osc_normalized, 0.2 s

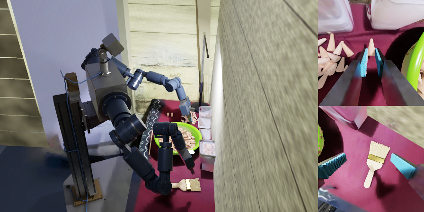R 315 -429 127, 33 1 -95, -2 -100 -2, 92. L 553 -3 59, 23 -35 -91, -56 -81 17, 15. Camera -249 -1392 1275, 31 76 -56, 93 -38 0

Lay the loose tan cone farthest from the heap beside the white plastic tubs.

[0.000, 0.000, 0.000, 0.000, 0.000, 0.000, -0.99, 0.000, -0.006, -0.023, 0.000, 0.000, 0.000, 0.82]
